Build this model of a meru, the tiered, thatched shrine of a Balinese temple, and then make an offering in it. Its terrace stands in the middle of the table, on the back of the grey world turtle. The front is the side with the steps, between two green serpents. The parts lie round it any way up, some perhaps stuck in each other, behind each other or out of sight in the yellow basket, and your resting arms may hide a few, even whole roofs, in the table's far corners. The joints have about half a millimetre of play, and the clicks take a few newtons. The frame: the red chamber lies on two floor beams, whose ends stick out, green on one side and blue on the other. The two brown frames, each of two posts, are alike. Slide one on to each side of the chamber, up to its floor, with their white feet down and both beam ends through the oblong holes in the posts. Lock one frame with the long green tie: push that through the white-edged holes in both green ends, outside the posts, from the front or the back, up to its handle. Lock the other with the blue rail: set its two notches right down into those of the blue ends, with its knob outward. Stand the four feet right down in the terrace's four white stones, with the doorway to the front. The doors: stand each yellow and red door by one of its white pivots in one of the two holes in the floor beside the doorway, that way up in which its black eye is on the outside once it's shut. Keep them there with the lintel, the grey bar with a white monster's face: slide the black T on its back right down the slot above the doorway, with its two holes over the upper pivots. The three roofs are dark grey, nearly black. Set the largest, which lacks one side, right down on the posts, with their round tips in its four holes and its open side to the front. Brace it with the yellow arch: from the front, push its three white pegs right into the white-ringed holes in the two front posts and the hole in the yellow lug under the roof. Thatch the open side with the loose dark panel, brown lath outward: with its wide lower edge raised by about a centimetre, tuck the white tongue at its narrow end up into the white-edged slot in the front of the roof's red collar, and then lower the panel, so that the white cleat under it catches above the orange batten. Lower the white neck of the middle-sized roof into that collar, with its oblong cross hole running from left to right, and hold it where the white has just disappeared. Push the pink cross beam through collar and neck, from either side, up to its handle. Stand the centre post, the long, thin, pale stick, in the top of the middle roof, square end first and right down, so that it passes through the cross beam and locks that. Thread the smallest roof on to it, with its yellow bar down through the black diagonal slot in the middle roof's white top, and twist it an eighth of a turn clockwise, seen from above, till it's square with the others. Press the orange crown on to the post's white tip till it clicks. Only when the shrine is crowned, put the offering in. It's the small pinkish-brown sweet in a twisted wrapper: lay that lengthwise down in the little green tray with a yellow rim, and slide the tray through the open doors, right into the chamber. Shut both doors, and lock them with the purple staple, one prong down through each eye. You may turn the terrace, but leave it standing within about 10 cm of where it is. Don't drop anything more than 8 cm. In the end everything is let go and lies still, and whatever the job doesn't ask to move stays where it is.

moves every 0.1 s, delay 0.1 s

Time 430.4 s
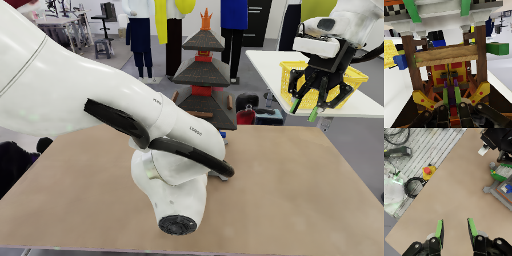C535 R563567365471593475436501577042e620505268 L502598392513514598401501513012e415507292

L501501504
L501502505
L501504503
L501504501
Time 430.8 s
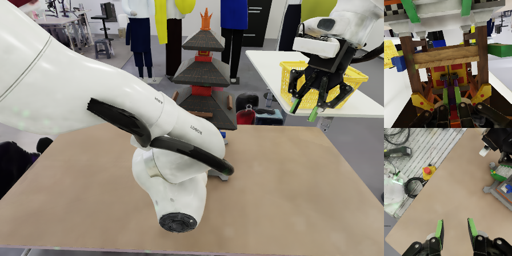C535 R563567365471593475436501577042e620505268 L502598393513513598401501513012e416507293

L501504500
L500503500
L500503500
L500502500
